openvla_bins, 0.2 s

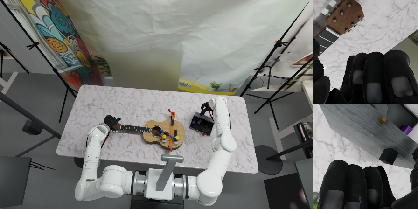R 389 70 1421, -53 66 53, -35 40 -84, 56, tips -1 -117 216, 18 -179 207, 12 -122 113, 25 -126 115, 25 -115 98. L -332 158 1339, 10 51 86, 13 -86 49, 56, tips -30 132 197, -20 198 201, -9 130 109, -4 126 98, 9 126 85. Camera 1416, 0 -50 -87

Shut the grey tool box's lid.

127 127 133 126 127 128 153 128 128 128 128 128 128 128 128 128 128 128 128 128 128 128 128 128 128 128 128 128 161 128 128 128 128 128 128 128 128 128 128 128 128 128 128 128
